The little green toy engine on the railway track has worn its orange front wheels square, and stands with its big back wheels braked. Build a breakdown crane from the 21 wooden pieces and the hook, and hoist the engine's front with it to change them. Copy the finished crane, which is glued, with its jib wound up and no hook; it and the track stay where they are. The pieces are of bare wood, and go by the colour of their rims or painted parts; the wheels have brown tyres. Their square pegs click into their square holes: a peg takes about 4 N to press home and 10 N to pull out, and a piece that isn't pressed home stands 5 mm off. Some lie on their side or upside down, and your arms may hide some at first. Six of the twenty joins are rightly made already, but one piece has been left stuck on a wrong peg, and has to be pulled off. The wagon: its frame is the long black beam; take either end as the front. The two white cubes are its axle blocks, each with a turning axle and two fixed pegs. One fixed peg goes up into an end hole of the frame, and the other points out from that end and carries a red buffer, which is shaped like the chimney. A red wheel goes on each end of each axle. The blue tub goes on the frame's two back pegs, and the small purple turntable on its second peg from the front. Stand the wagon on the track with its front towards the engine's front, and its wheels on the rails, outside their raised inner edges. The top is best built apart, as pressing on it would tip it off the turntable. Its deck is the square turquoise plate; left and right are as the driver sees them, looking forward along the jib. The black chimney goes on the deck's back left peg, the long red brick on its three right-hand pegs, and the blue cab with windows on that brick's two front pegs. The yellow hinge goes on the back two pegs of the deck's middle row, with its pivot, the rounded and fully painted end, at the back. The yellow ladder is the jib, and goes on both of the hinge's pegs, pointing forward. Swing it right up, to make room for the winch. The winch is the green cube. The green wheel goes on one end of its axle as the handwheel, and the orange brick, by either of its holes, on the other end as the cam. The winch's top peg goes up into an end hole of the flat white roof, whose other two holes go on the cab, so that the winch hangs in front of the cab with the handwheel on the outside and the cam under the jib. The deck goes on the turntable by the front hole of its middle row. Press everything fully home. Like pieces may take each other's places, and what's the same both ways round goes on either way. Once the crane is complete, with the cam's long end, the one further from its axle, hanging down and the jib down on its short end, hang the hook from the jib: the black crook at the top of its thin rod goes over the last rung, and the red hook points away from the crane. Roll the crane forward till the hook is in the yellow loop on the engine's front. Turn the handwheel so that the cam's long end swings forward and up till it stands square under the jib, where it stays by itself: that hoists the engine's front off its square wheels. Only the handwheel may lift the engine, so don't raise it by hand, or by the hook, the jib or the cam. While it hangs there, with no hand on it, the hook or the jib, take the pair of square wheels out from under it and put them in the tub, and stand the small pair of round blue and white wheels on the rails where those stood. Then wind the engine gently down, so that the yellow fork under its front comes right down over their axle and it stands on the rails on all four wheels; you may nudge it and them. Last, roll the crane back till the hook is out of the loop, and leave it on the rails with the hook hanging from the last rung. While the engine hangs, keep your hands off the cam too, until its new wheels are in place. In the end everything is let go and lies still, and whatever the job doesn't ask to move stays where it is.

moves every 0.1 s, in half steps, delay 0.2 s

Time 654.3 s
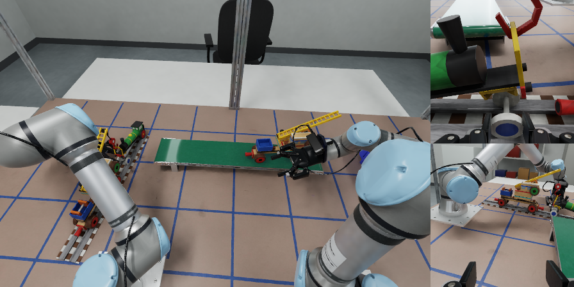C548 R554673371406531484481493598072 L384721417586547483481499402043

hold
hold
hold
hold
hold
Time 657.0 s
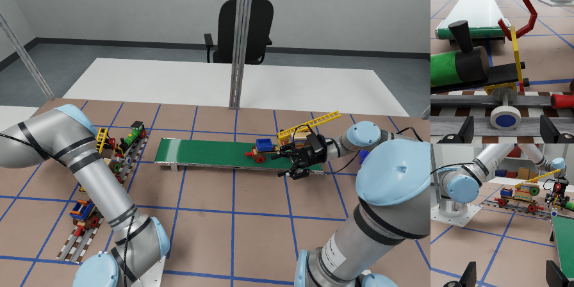C548 R554673371406531484481493598072 L380719418587547483481499402072

L492496501
L490496501
L490496501
L490496501
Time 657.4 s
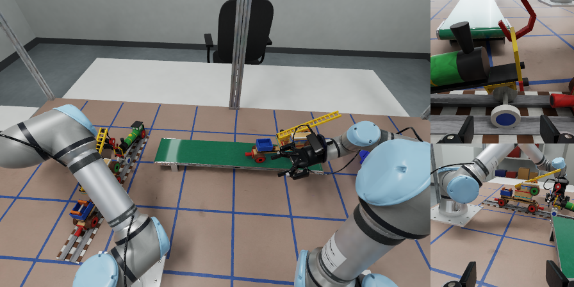C548 R554673371406531484481493598072 L379718418587547483481499402072

L494498501
L496498498
hold
hold
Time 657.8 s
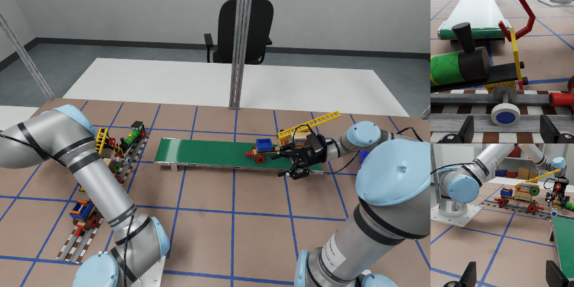C548 R554673371406531484481493598072 L378718418587547483481499402072

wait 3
L496492502501500506500
L489468507502500520500
L477430514504500542500
L464382523508496566500
L453330532514490589500
L443280537522480608500
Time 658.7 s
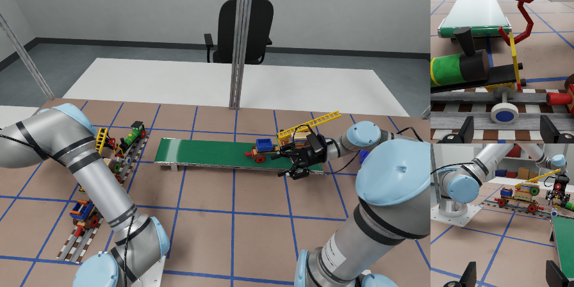C548 R554673371406531484481493598072 L377714419583553483481498402072

L439234538531468620500
L454282528527470594500
L460256524535462593500
L469242515542456587500
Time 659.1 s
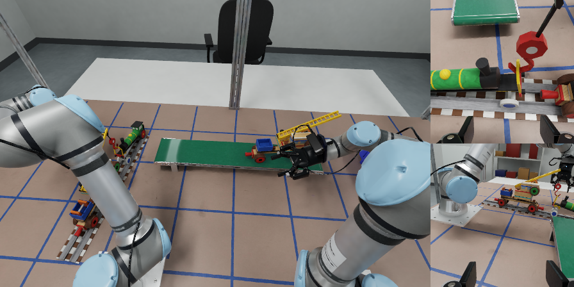C548 R554673371406531484481493598072 L370691423555583492488499401072

L481294508534464567500
L488284501540462563500
L495300492539464555500
L499332490534470543500
